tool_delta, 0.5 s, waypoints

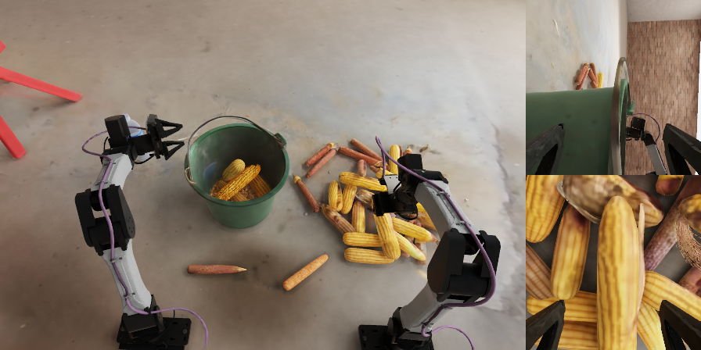R 399 885 461, -3 98 18, 100 1 7, 72. L -269 760 666, 89 13 43, 13 -99 4, 75. Camera 1004, 0 83 56, 100 0 0

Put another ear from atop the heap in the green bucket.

R504504569499501500501 L485503518500495500501
